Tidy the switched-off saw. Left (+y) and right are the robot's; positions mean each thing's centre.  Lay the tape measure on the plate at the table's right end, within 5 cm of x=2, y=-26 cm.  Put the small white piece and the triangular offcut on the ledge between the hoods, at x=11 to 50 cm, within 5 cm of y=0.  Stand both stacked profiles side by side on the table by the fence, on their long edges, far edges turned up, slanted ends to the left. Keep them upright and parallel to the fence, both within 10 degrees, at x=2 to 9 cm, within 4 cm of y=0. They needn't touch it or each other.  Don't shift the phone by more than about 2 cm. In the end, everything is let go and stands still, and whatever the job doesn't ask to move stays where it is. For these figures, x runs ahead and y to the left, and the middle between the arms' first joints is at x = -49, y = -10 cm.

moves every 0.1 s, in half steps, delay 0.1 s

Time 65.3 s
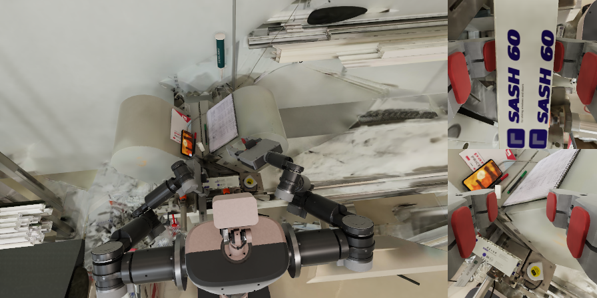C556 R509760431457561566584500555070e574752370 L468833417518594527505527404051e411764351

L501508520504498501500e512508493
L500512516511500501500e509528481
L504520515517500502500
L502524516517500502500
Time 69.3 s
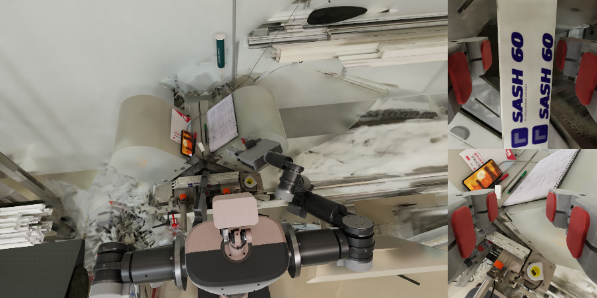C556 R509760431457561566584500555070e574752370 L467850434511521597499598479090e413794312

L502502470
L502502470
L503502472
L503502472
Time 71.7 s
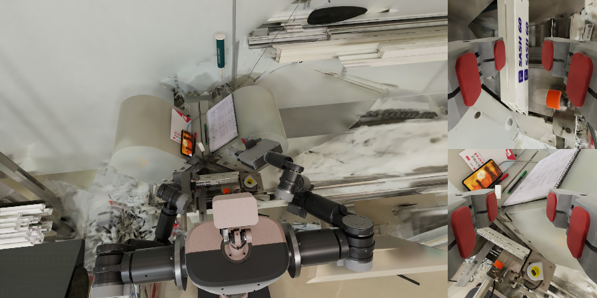C556 R509760431457561566584500555070e574752370 L456829414522586546504546411052e428783325

L467488501484504502495
L472492497486504502500
L471496493486504504505e460472544
L472494495486504504500e451472542
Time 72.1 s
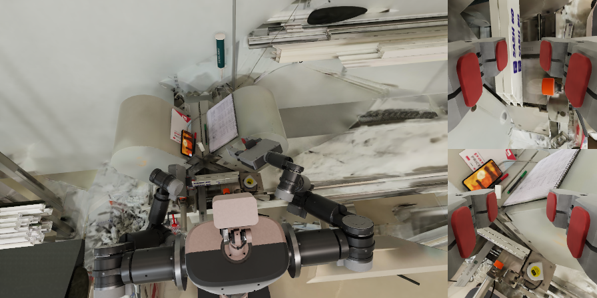C556 R509760431457561566584500555070e574752370 L451827413523592533501534406047e422776338

L470496496486504504500
L474498497492506502500
L474502495495508503500
L473506493495508505500e464490514
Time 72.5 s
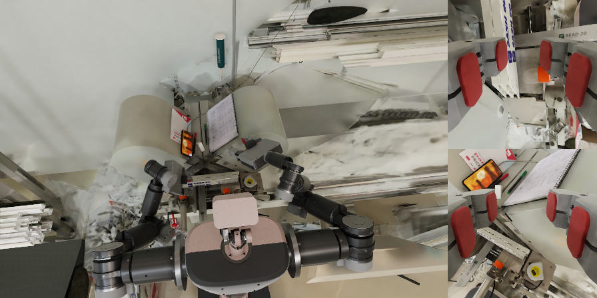C556 R509760431457561566584500555069e574752370 L445827412522595524495526404047e414772344

L473506491495508505500e462492512
L471506491495508505500
L471506493495508505500
L475506492495508505500
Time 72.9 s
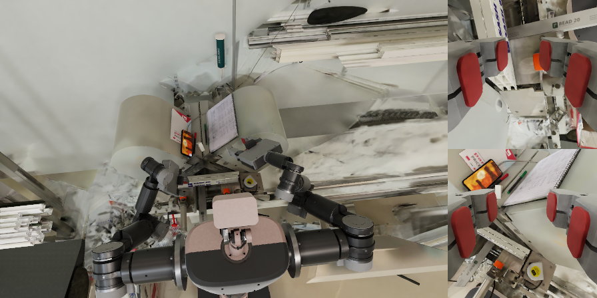C556 R509760431457561566584500555070e574752370 L440828410520596520488523403047e409770346

L475506492497508505492
L473506493497508505493
L473508491497510505500
L473508491497510505500
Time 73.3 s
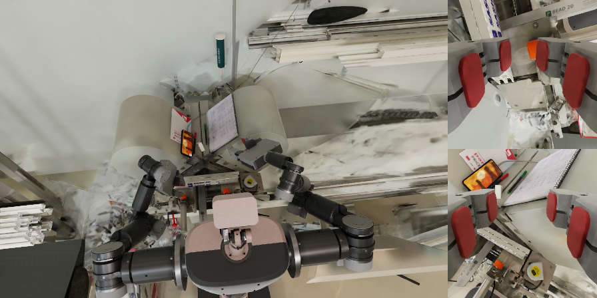C556 R509760431457561566584500555070e574752370 L434829408518597517481520404039e406769347

L473508493497508505500
L475506492497508505500
L475506492497508505500
L475508492497508505500
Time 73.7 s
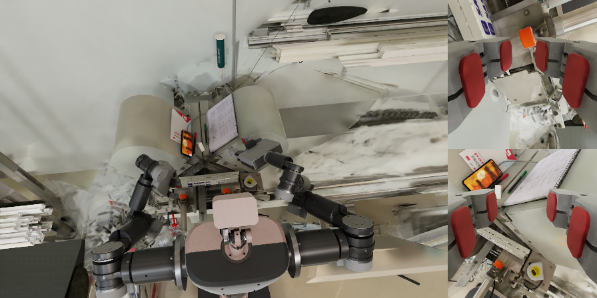C556 R509760431457561566584500555071e574752370 L429830407515598514473517405038e402768348

L473508491495510505500e474494503
L473508491495510505500e474492503
L471508491497508505500
L473508491497508505500
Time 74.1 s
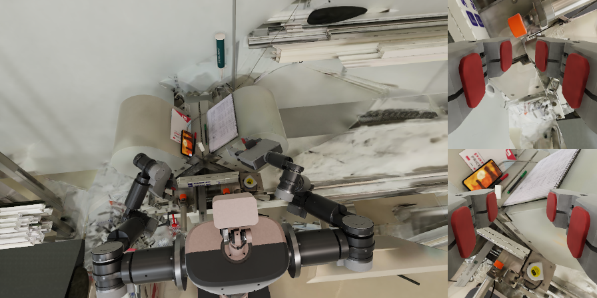C556 R509760431457561566584500555070e574752370 L423832405513599510466514407036e398767348

L475506492497508505500
L475506492497508505500
L475508490497510505500
L473508491497510505500
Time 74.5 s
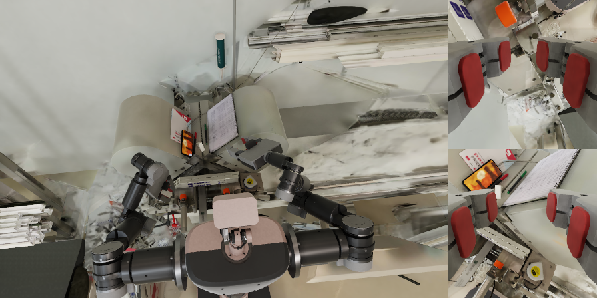C556 R509760431457561566584500555071e574752370 L418833403510599508459511409038e395767348

L473508491497508505500
L473508491497508505500
L475508490497510505500
L475508492497508505500
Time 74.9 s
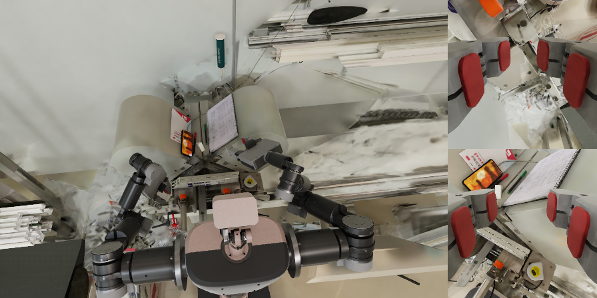C556 R509760431457561566584500555070e574752370 L412835401506600505451507413039e392766348

L478510494497508505500
L475514492497508505500
L475514492497506505505
L477514492497506505500
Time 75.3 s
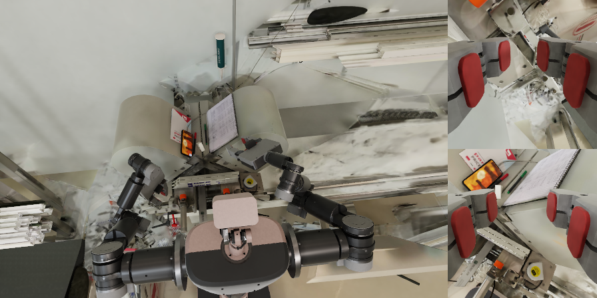C556 R509760431457561566584500555070e574752370 L407837400503600503446504416040e389766348

L477516492497508503500
L475514492497508503500e479496497
L477512492497506505500
L486516495
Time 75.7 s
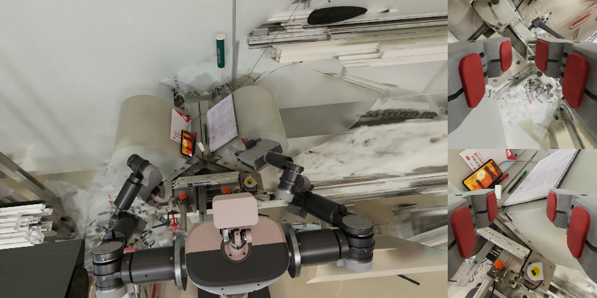C556 R509760431457561566584500555071e574752370 L403840399501600501441502419037e387766347

L493522498
L493522496
L493518496
L493516498
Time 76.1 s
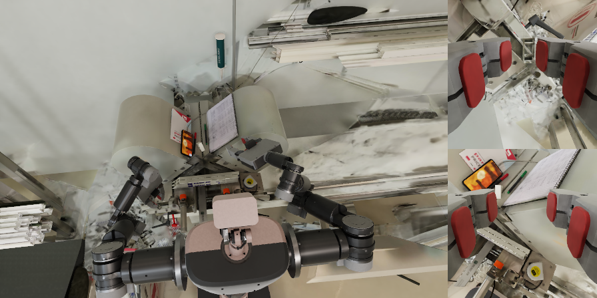C556 R509760431457561566584500555070e574752370 L401845398501600501441501420035e385767345

L495516497498502501500
L495514497
L496512499
L496512499
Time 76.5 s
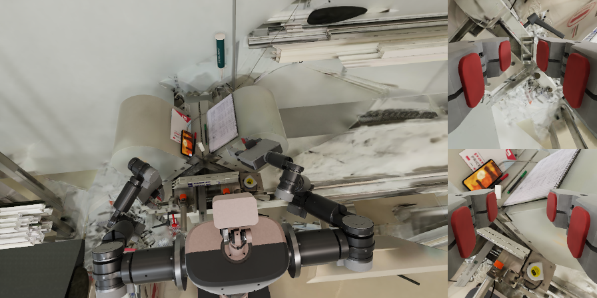C556 R509760431457561566584500555071e574752370 L401847398501600500440501420038e385768345

L496510499
L495510497
L497510497
L498508499
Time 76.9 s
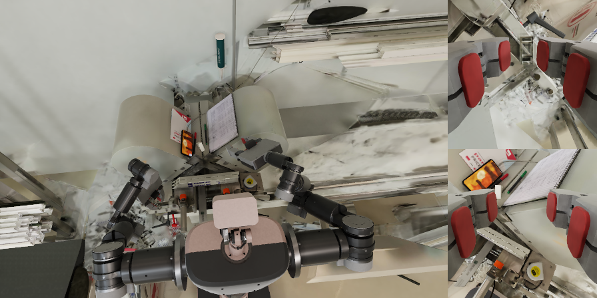C556 R509760431457561566584500555071e574752370 L400849398501600500440501420040e384769344

L498506499
L498506499
L498506499501500502505
L496506499
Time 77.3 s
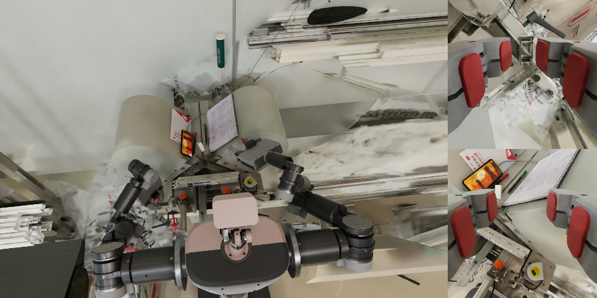C556 R509760431457561566584500555070e574752370 L400851398500600500439500420040e384769343

L498506499
L497504497
L498504499
L498506499
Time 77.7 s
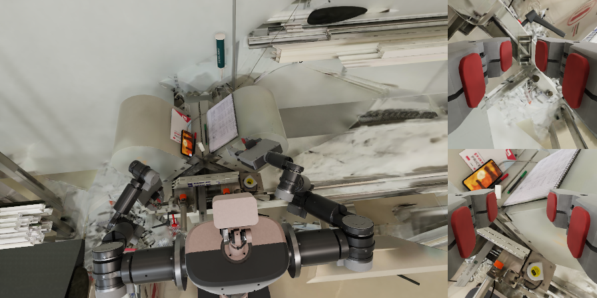C556 R509760431457561566584500555071e574752370 L399852398500600501440500420037e384770343

L498504499
L498504499
L498506499
L498506499
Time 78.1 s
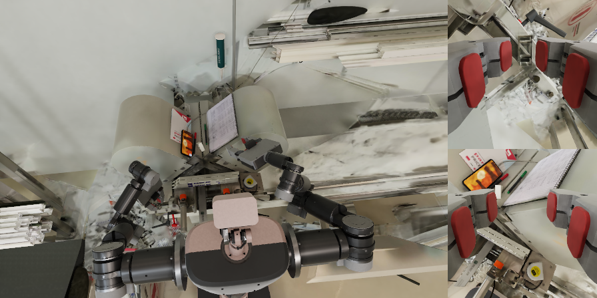C556 R509760431457561566584500555071e574752370 L399852398500600501440501420036e384770343

L498504499
L499504498
L499502498
hold
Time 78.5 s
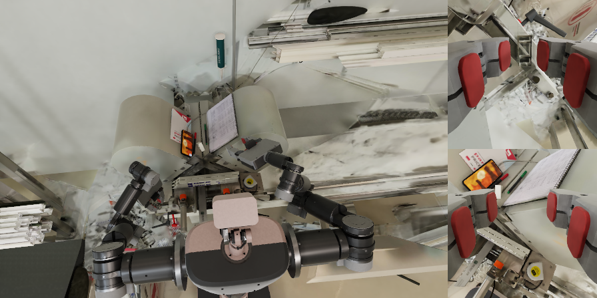C556 R509760431457561566584500555071e574752370 L399853398500600501440500420038e384770342

hold
hold
hold
hold
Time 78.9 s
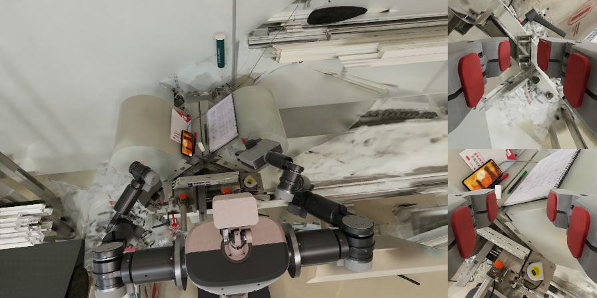C556 R509760431457561566584500555071e574752370 L399853398500600501440500420040e384770342

hold
hold
hold
hold
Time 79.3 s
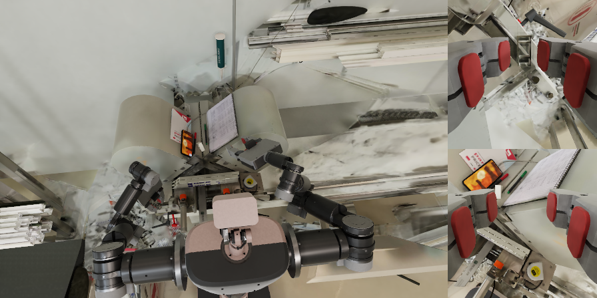C556 R509760431457561566584500555071e574752370 L399853397500600501440500420041e384770342

hold
hold
hold
hold
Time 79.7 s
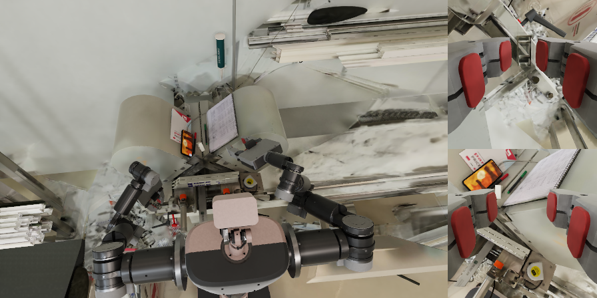C556 R509760431457561566584500555071e574752370 L399853397500600501440500420039e384770342

hold
hold
hold
hold
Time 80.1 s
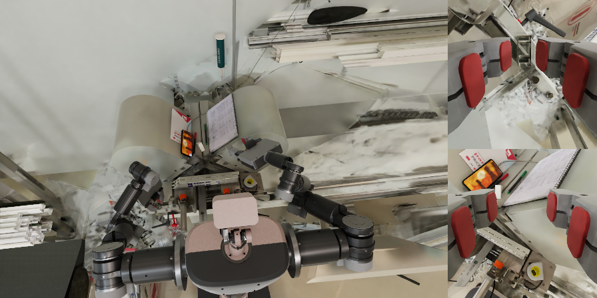C556 R509760431457561566584500555071e574752370 L399853397500600501440500420037e384770342

hold
hold
hold
hold
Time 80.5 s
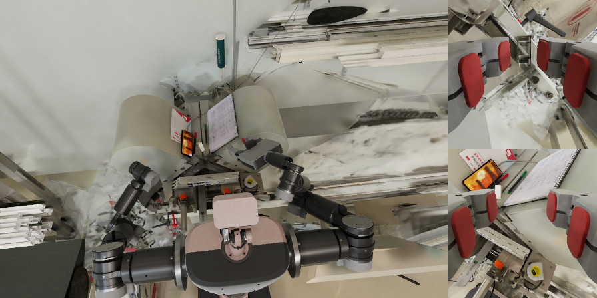C556 R509760431457561566584500555071e574752370 L399853397500600501440500420039e384770342

hold
hold
hold
hold
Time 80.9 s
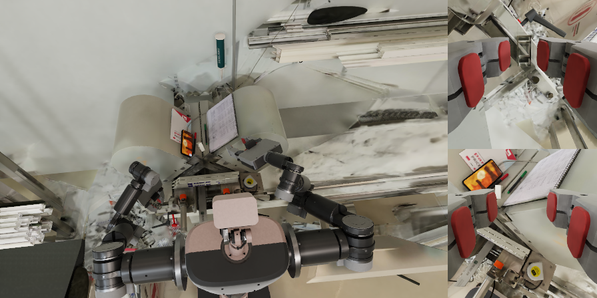C556 R509760431457561566584500555071e574752370 L399853397500600501440500420040e384770342

hold
hold
hold
hold
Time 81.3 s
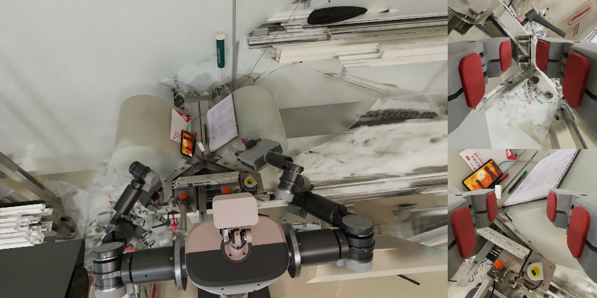C556 R509760431457561566584500555071e574752370 L399853397500600501440500420039e384770342

hold
hold
hold
hold
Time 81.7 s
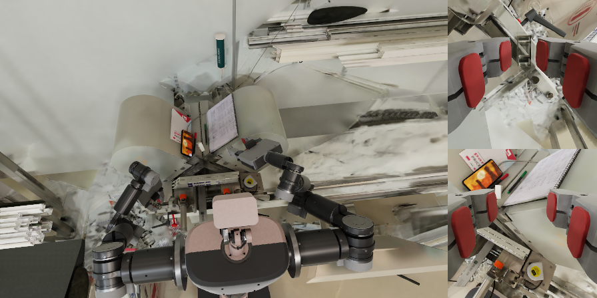C556 R509760431457561566584500555071e574752370 L399853397500600501440500420037e384770342

hold
hold
hold
hold
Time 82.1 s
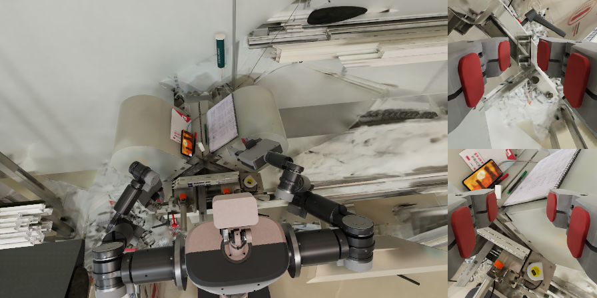C556 R509760431457561566584500555071e574752370 L399853397500600501440500420040e384770342

hold
hold
L500500500500502500505
hold
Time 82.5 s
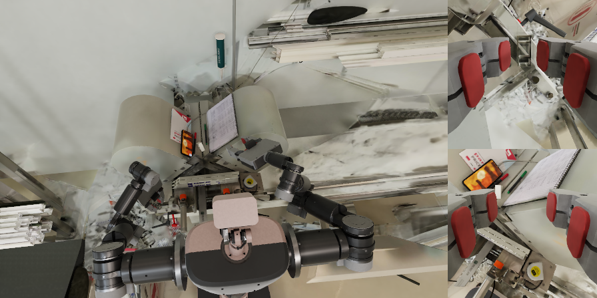C556 R509760431457561566584500555071e574752370 L399853397500600501439500420040e384770342

hold
hold
hold
hold
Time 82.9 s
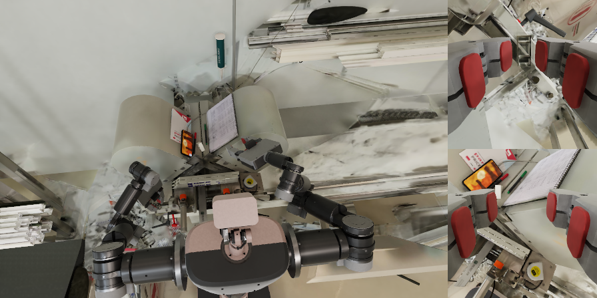C556 R509760431457561566584500555071e574752370 L399853397500600501439500421038e384770342

hold
hold
hold
hold
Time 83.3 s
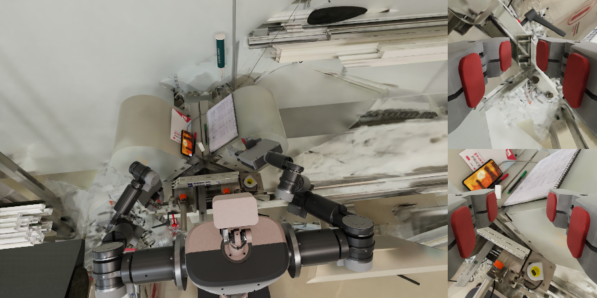C556 R509760431457561566584500555071e574752370 L399853397500600501439500421037e384770342

hold
hold
hold
hold
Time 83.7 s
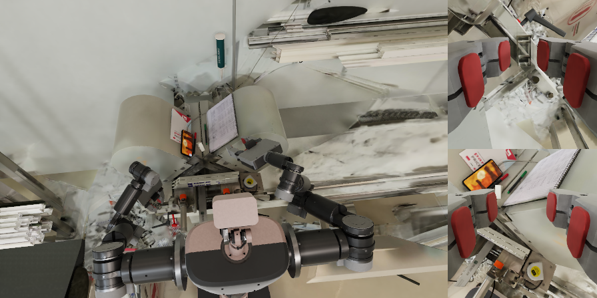C556 R509760431457561566584500555071e574752370 L399853397500600501439500421038e384770342

hold
hold
hold
hold
